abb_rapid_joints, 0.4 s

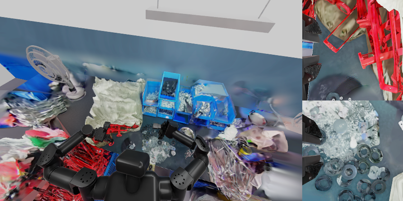R joints -71 -51 80 -106 -16 53 60, 461 -183 93, 1 26 -97, 100 -6 0, 22. L joints -69 74 -72 -109 141 61 61, 378 308 139, 17 -3 -99, -17 -99 0, 26. Camera -48 -65 1234, 66 -2 -75, 1 -100 3
T_ROB_R: MoveAbsJ [-70.9,-51.2,79.8,-106.2,-15.9,52.6,60.2], vmax, fine, tool0;
T_ROB_R: g_MoveTo 21.7;
T_ROB_L: MoveAbsJ [-69.5,73.9,-72.0,-109.3,141.1,61.0,60.8], vmax, fine, tool0;
T_ROB_L: g_MoveTo 26.3;

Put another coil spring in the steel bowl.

T_ROB_R: MoveAbsJ [-66.4,-33.0,75.4,-107.6,-15.5,70.7,53.9], vmax, fine, tool0;
T_ROB_R: g_MoveTo 20.7;
T_ROB_L: g_MoveTo 26.0;
